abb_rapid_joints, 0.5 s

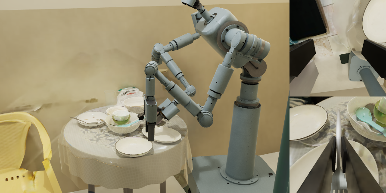R joints -153 -109 -49 93 21 -84 -42, 402 61 81, 77 14 -62, 17 -99 -1, 8. L joints -156 -88 102 -113 -6 132 -15, 456 420 197, 1 3 -100, -1 -100 -3, 88. Camera 624 1774 882, -10 -93 -34, -99 11 0
T_ROB_R: MoveAbsJ [-152.8,-108.9,-49.2,93.0,20.8,-84.2,-42.2], vmax, fine, tool0;
T_ROB_R: g_MoveTo 7.8;
T_ROB_L: MoveAbsJ [-156.3,-88.1,102.1,-112.9,-6.1,132.5,-14.5], vmax, fine, tool0;
T_ROB_L: g_MoveTo 87.6;

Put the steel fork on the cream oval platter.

T_ROB_R: MoveAbsJ [-158.5,-107.9,-47.8,94.7,19.0,-89.2,-43.3], vmax, fine, tool0;
T_ROB_R: g_MoveTo 0.0;
